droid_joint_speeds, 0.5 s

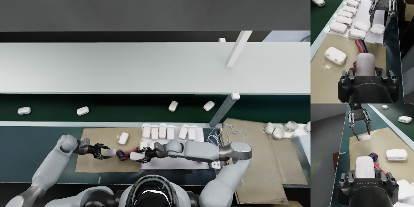R joints -9 51 -69 114 60 -23 -8, 263 134 125, -4 81 -58, 98 -10 -20, 57. L joints 121 -15 -62 -105 -27 9 69, 285 321 128, 2 -61 -80, -97 -19 12, 57. Camera 35 -13 1306, 47 2 -88, 1 -100 -2

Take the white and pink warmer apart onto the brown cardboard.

[0.25, 0.59, -0.27, 0.02, 0.51, -0.59, 0.86, 0.84, 0.16, 0.11, -0.04, -0.19, 0.62, 0.19, -0.12, 0.85]
